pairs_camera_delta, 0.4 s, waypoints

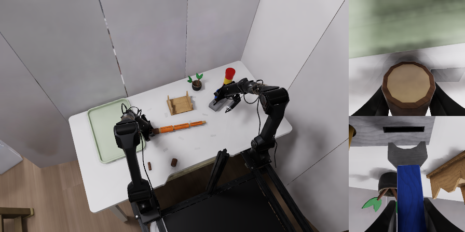R 247 -129 1451, -46 8 89, -66 64 -40, 22. L -127 91 1446, 45 39 80, -22 -82 52, 34. Camera 1292, -1 -53 -85

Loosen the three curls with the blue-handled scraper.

R: position x=-90 y=+49 z=-38 rotation rx=-0.6 ry=-14.3 rz=-23.2 grip=-11 | L: position x=+3 y=+1 z=-1 rotation rx=-0.3 ry=+0.5 rz=+0.7 grip=-11
